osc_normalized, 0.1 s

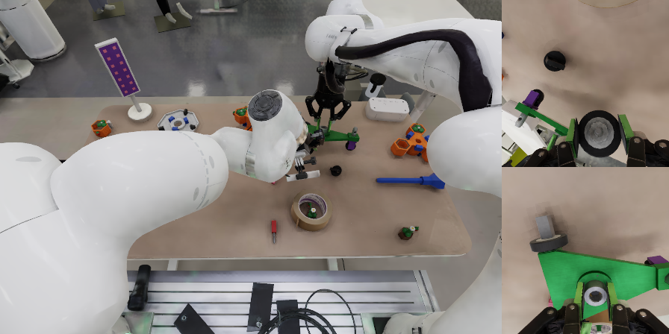R 572 -220 92, -37 2 -93, -26 -96 9, 30. L 483 -154 82, 34 -40 -85, -5 90 -44, 52. Camera -10 -1 721, 56 2 -83, 0 -100 -2

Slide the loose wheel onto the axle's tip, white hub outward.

[0.000, 0.000, 0.000, 0.000, 0.000, 0.000, 1.00, 0.000, 0.000, 0.000, 0.000, 0.000, 0.000, 0.60]
